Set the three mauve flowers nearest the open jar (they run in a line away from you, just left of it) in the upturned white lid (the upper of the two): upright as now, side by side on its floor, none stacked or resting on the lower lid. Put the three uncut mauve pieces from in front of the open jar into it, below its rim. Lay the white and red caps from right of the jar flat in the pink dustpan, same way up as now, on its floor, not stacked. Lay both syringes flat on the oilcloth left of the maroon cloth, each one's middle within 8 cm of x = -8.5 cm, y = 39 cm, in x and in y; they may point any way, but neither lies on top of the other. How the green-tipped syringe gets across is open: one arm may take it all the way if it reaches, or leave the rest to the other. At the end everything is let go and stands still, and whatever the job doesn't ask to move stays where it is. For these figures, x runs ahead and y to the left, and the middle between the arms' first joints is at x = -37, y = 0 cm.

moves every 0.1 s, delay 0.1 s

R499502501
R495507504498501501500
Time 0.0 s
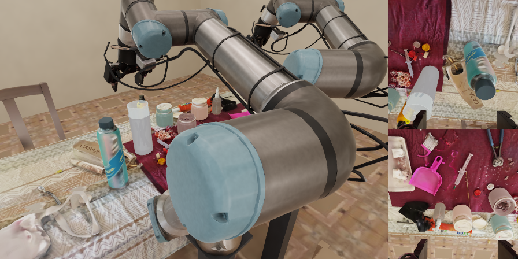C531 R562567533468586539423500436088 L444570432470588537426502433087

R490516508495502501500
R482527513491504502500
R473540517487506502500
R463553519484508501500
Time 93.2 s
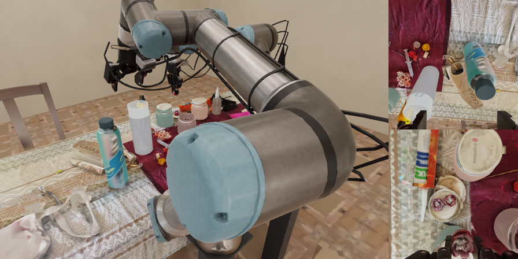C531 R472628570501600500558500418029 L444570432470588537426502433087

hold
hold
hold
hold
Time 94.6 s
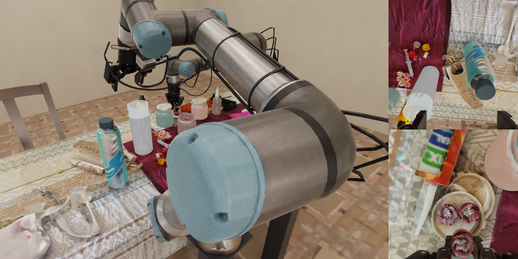C531 R470659576501600500576499435029 L444570432470588537426502433087

R500505501
R500502500
hold
hold
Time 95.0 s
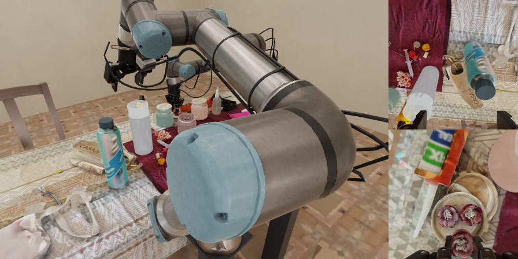C531 R470661576501600500577499436029 L444570432470588537426502433087

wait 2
R500500500
R500501500
R501502500
R501503499
R501504499
R501504499
R501504499
R501504500
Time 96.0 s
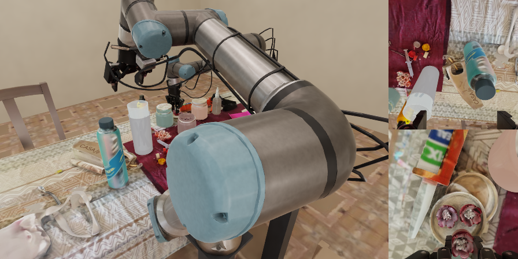C531 R471662576501600500577499436029 L444570432470588537426502433087

R500504500
R500504500
R500504500
R500505500
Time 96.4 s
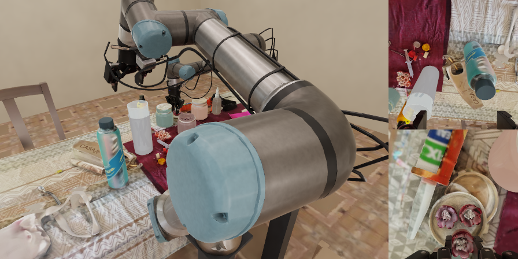C531 R471663576501600500577499436029 L444570432470588537426502433087

R500505501
R500505501
R501505501
R501504501
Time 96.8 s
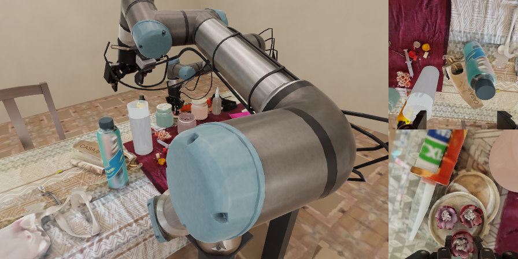C531 R471664576501600500577499436029 L444570432470588537426502433087

R501504500
R500504500
R500504500
R500505501
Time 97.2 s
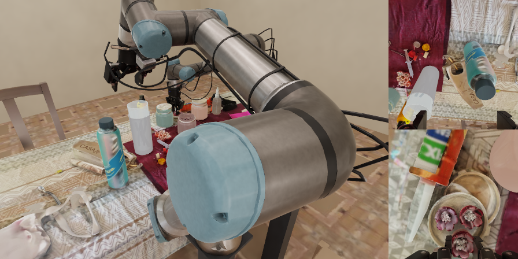C531 R471665576501600500577499436029 L444570432470588537426502433087

R500505501
R501505501
R501505501
R501504501
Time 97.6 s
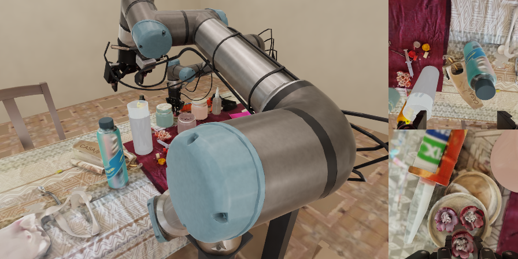C531 R471666576501600500577499436029 L444570432470588537426502433087

R500504500
R500504500
R500505500
R500505500
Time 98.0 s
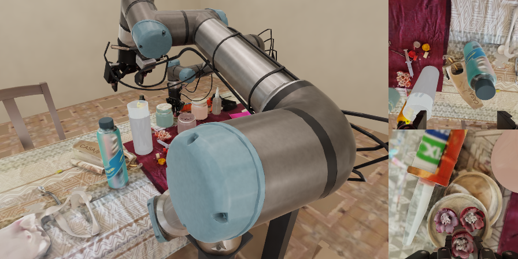C531 R471667576501600500577499436029 L444570432470588537426502433087

R500505500
R500504500
R500503500
R500502500
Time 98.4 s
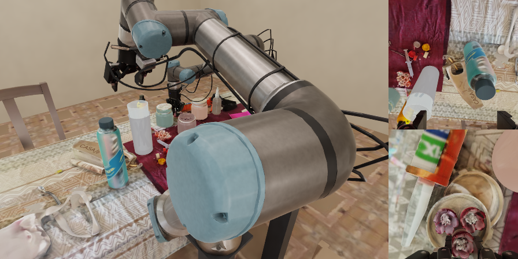C531 R471667576501600500577499436029 L444570432470588537426502433087

hold
hold
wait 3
R500500500500500500514
R500500500500500500510
